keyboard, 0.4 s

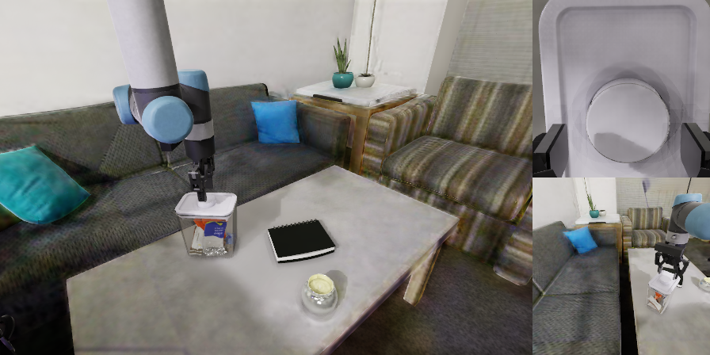R -171 366 610, -1 100 0, 9 1 100, 59. Camera 572, -1 48 88, 100 2 0

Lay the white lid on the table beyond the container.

> a2 f17 l1 z4
